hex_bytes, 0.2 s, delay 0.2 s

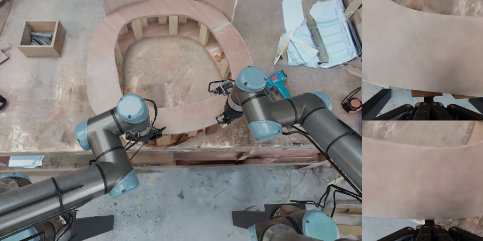R 200 853 314, 1 100 -2, 89 0 45, 0. L -112 864 238, 0 100 -1, 100 0 9, 0. Camera 999, 2 94 35, 100 -2 0

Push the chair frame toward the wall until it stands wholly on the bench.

82D8127F1800800800FFF8337F87FA800800800FEA
